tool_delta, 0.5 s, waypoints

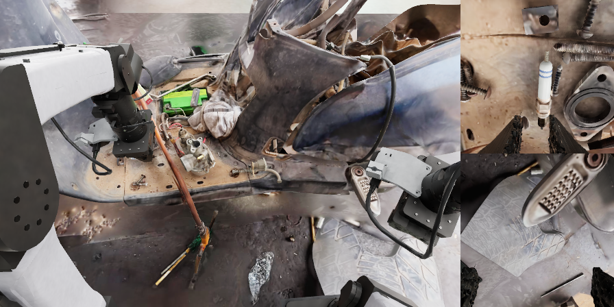R 319 427 158, 11 98 17, 55 -20 81, 79. L -161 520 301, 9 100 -1, -8 2 100, 22. Camera 556, 4 86 51, 100 -4 0

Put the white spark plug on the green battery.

R500500500500500500499 L500504515500503501499
